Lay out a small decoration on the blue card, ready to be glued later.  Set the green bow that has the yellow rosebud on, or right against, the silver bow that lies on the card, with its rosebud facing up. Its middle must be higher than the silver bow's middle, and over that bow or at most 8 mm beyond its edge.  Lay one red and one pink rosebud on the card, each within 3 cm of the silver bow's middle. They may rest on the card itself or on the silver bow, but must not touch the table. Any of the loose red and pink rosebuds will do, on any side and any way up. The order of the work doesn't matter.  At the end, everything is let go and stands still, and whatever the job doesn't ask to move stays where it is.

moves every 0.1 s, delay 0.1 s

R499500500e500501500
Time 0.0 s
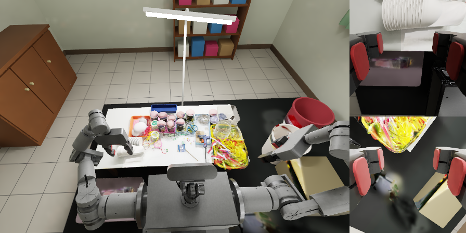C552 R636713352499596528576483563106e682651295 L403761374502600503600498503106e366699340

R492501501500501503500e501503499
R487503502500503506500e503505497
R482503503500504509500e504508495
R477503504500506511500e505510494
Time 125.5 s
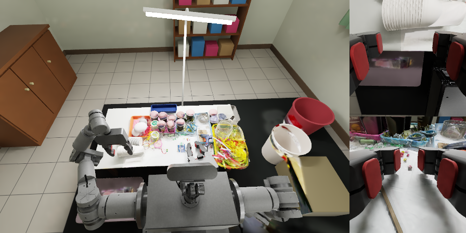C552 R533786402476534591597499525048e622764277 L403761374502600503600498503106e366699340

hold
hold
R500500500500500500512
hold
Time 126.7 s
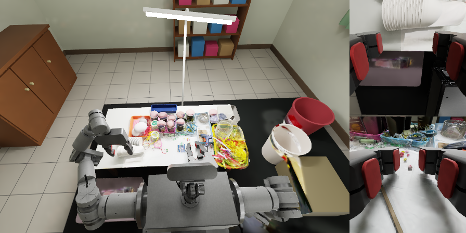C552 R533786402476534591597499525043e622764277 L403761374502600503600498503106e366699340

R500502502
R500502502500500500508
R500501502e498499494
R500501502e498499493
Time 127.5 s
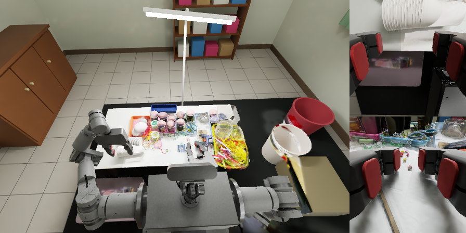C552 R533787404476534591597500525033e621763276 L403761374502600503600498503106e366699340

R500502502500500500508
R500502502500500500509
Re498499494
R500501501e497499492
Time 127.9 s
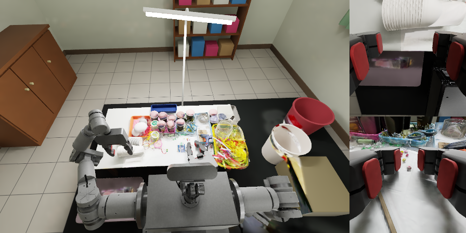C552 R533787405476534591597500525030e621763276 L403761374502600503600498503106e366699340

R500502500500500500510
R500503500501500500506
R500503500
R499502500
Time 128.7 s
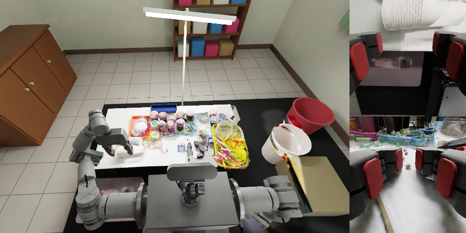C552 R534789405477533591597500525036e621763274 L403761374502600503600498503106e366699340

R500502500500500500509
R499503500e497499493
Re496499493
R500502500499500500509
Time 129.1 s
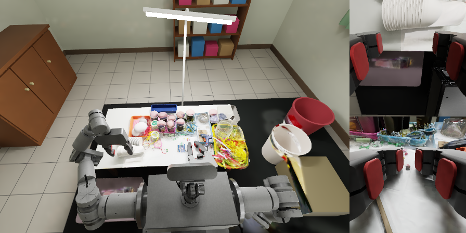C552 R533789406476532592597500525046e621763273 L403761374502600503600498503106e366699340

R500502500
R500502500
R500503500500500500507
R500503500
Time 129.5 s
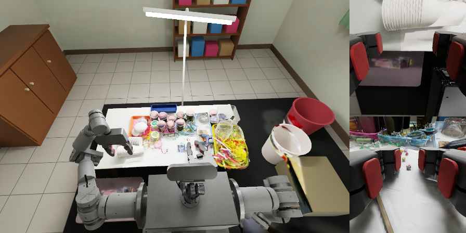C552 R533789406476533591597501525041e620763272 L403761374502600503600498503106e366699340

hold
R500502499500500499506
R500503499e498499494
R500503500e498499493
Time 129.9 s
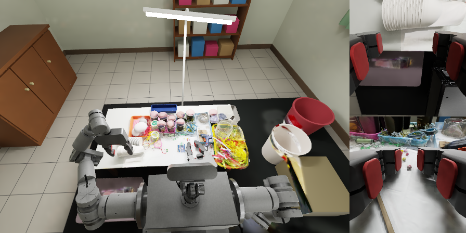C552 R532789406476532592597500525043e620763272 L403761374502600503600498503106e366699340

R500503500
R501504500
R501504499
R501504499
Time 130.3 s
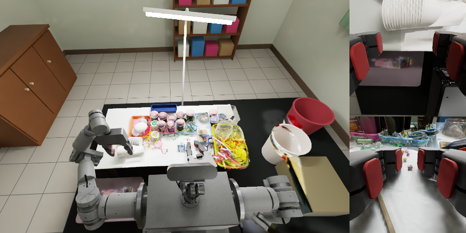C552 R532789406476532592597500525042e619763271 L403761374502600503600498503106e366699340

R500500500
hold
R501502499
R501501499
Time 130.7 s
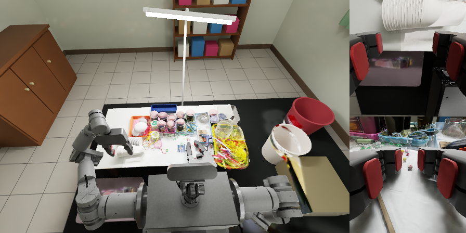C552 R532789406476532592597500525042e619763271 L403761374502600503600498503106e366699340

R501500500
R500500501
R500499501
R501499500
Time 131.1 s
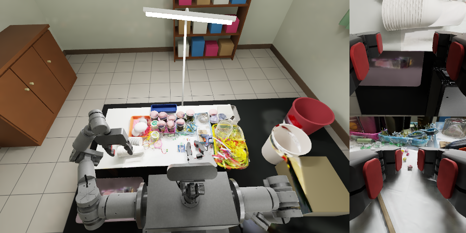C552 R532789406476533591597500525042e619763271 L403761374502600503600498503106e366699340

hold
hold
hold
R500501500500500500460
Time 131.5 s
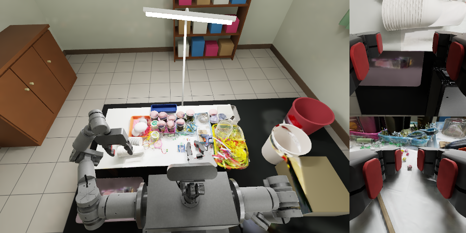C552 R532789406476533591597500525042e619763271 L403761374502600503600498503106e366699340

R501502501501499500460
R501502501
R501503500
hold
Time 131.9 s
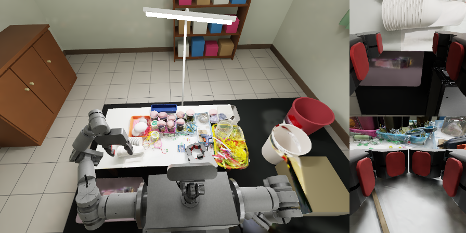C552 R534790406476533591597499526001e620763271 L403761374502600503600498503106e366699340

hold
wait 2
R500495500
R500490500
R500484501
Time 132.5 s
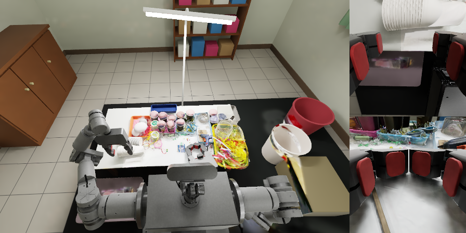C552 R533789406476533591597499526001e620763271 L403761374502600503600498503106e366699340

R500481502e492500500
R500489502e493500498
R499497500
hold
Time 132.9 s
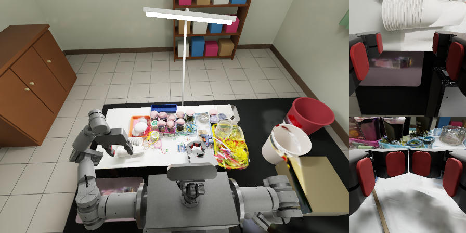C552 R533783407476532592597499526001e618763272 L403761374502600503600498503106e366699340

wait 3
R498497505495497499500
R495495509490493498500
R494495507491494499500
R492494506491494499540
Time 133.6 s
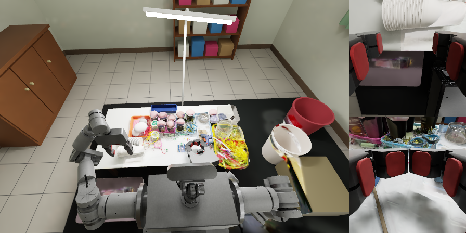C552 R532781409471541586595500532001e617764281 L403761374502600503600498503106e366699340

R489495506489492499540
R491495505492494499540e487498530
R490495502492494499540e482496528
R488496501490493499540
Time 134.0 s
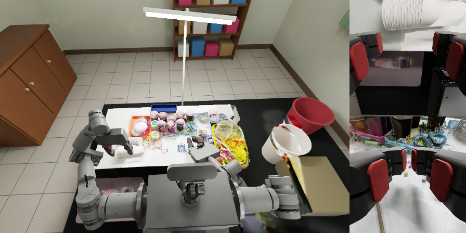C552 R529781411465555576591501541076e612763296 L403761374502600503600498503106e366699340

R488496502491494499532
R490497501493495498540
R490497500493495499507
R491497500493495499500
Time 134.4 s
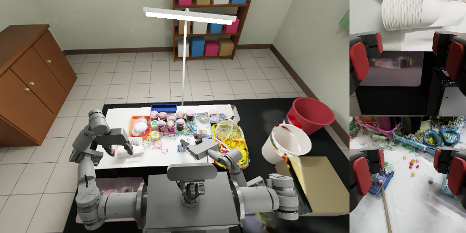C552 R524780411461564566588505548106e605759310 L403761374502600503600498503106e366699340

R492497500494495499500
R492499500494495499500
R493500500495496499500
R494499499496497499500
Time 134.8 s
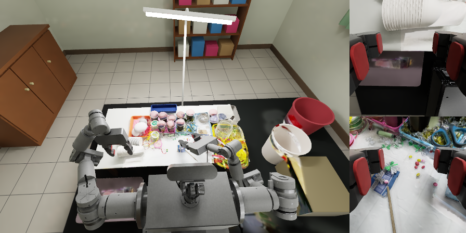C552 R522779412459570558585507553106e601755319 L403761374502600503600498503106e366699340

R495499499496497499500
R495499500496497500500
R495500500497498500500
R496500499497498499500
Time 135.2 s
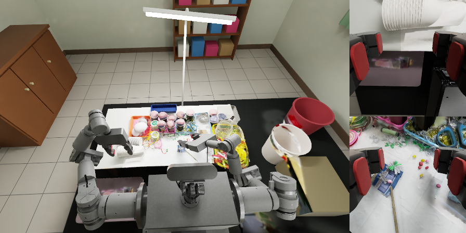C552 R520779412457574552583509555106e599752325 L403761374502600503600498503106e366699340

R498500499
R498500500499499500500
R498502500498498500500
R498502500497498500500
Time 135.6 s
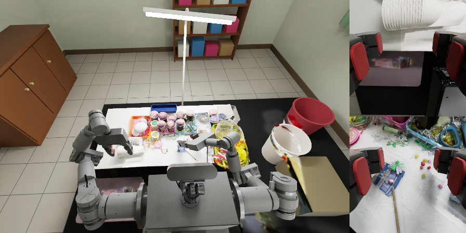C552 R519780411457576549582510557106e598750327 L403761374502600503600498503106e366699340

R498501501
R498501500498499499500
R498501500498498499500
R498501500498498500500
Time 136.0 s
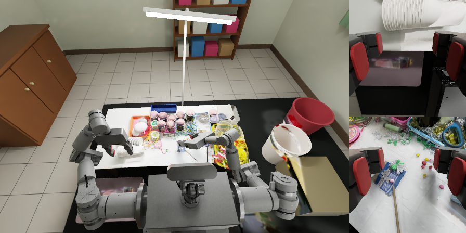C552 R518781411456578546581511558106e597748330 L403761374502600503600498503106e366699340

R499501500
R498501500498499499500
R498501500498498499500
R498501500498498500500
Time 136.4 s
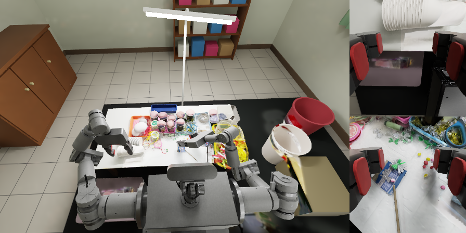C552 R517781411456579542579512560106e596746332 L403761374502600503600498503106e366699340

R498502500498499500500
R498501500498499500500
Re503496506
hold
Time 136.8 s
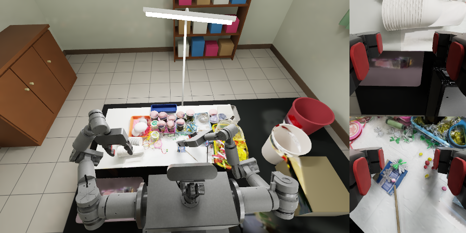C552 R516782411455580539578514561106e596745334 L403761374502600503600498503106e366699340

hold
hold
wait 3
R500504502
R500507503501499499500
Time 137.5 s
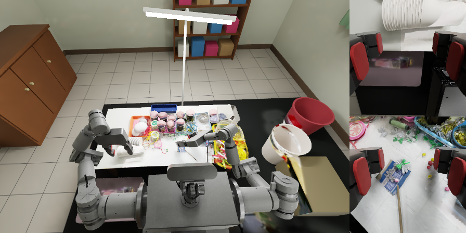C552 R515782410455580539578514561106e596745334 L403761374502600503600498503106e366699340

R500507503
R499507502
R500506501
R501504499
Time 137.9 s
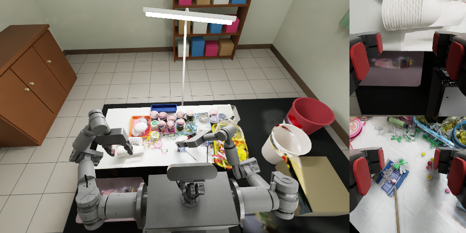C552 R515785411455580539577513562106e597745334 L403761374502600503600498503106e366699340

R502502497498500499500
R502501496496500498500
R502500495496501498500
R502500495496502498500
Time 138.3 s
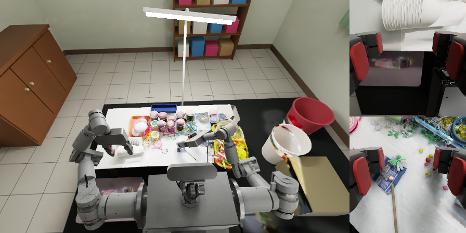C552 R517786410457583536578514561106e596744335 L403761374502600503600498503106e366699340

R502500495497503498500
R503499496498505499500
R502500497499507500500
R502500497500508500500
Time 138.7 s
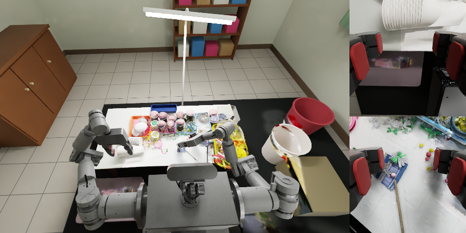C552 R518786409461585537583514554106e593742335 L403761374502600503600498503106e366699340

R502500497500510500500
R501501498500511500500
R500500498500512500500e494500499
R501500498500514500500e494498500
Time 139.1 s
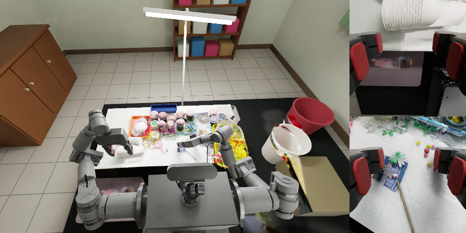C552 R518786408468585542591515540106e590743333 L403761374502600503600498503106e366699340

R501500498500513500500
R500500497500511499500
R500500497500509500500
R500500496500508500500
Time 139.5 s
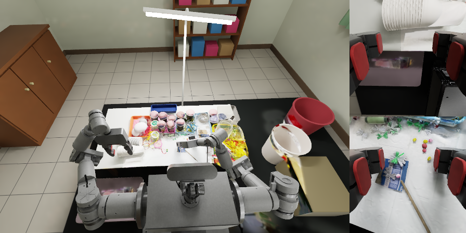C552 R518786406475585547596515524106e587743332 L403761374502600503600498503106e366699340

R500496499501504500500e502496506
R502492503502501500500e509496511
R498488505504499500500
R496486507505498500500
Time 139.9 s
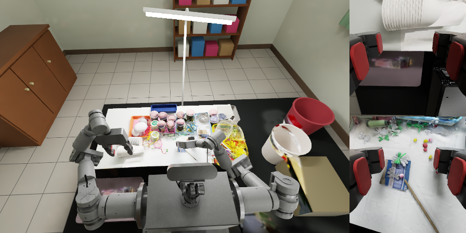C552 R518783407477583550597514521106e587743333 L403761374502600503600498503106e366699340

R501492508508499500500
R508497509511500500500
R509500509510500500500e523515492
R511502505512500500460e529519486
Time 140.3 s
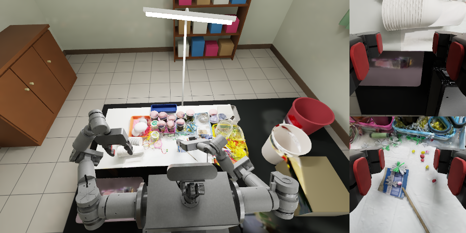C552 R520781410476576561596511524106e593747329 L403761374502600503600498503106e366699340

R513502503515501500460
R508502501509501500478
R509504499510500500484
R512503499515500500519
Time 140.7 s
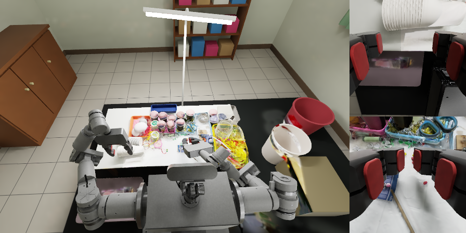C552 R523779412475562574596509525048e605755322 L403761374502600503600498503106e366699340

R513506496515501500500
R510505496514500500506
R507502498510500500510
R506503496508501500500e514508471
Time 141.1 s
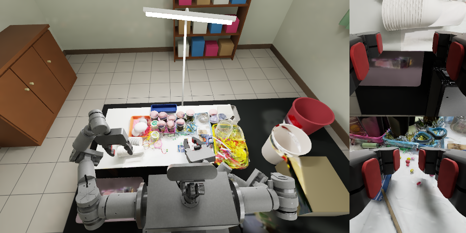C552 R529784410476548584597504526046e617760309 L403761374502600503600498503106e366699340

R506503494509500500500e513508465
R507503494509500499509
R506503496508500499509
R505503495506500500500e505504469
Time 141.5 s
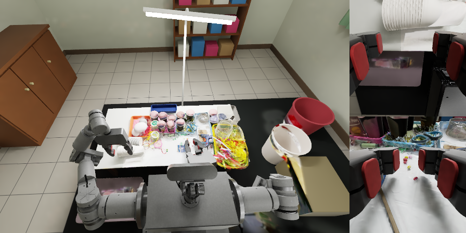C552 R530784408475536590597502526043e623763298 L403761374502600503600498503106e366699340

R503502495505500500500e501504464
R502503494504501500508
R502502495504500500505
R502501496504500500500
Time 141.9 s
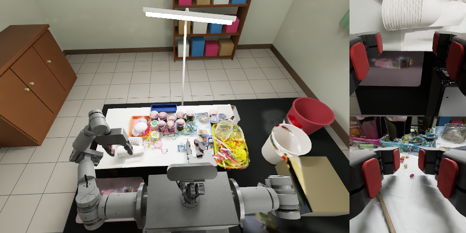C552 R531784406475530592597501526038e625764287 L403761374502600503600498503106e366699340

R501501496504500500500e497500471
R502500497503500500512e495500468
R501501496
R500501497
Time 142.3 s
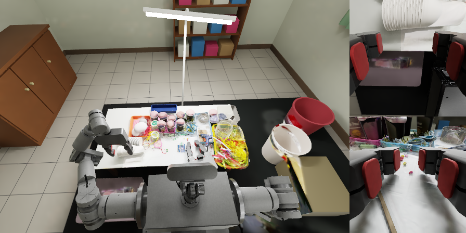C552 R532785404476526593597499525034e625763279 L403761374502600503600498503106e366699340

R501501498501500500507
R501501498501500500509e496499482
R501500497e494498480
R501501497
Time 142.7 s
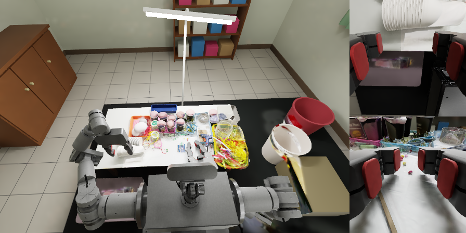C552 R533786404476525594597500525031e625763276 L403761374502600503600498503106e366699340

R500501497500500500509
R501500498500500500507
R501500498
R501501498e496498488
